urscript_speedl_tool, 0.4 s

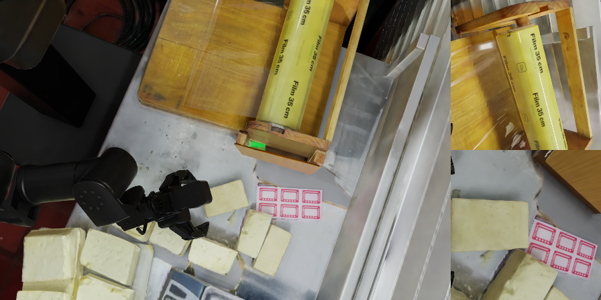R -49 1146 87, 48 87 14, 28 0 -96, 95. L -8 979 627, 62 59 -51, -62 -1 -78, 95. Camera 1235, 0 98 18, 100 0 0

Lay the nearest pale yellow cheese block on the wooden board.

speedl(in_tool([0.002, 0.006, 0.030, 0.00, 0.00, 0.00]), a=5) # right
rq_move(0) # right
speedl(in_tool([0.000, 0.000, 0.000, 0.00, 0.00, 0.00]), a=5) # left
rq_move(0) # left
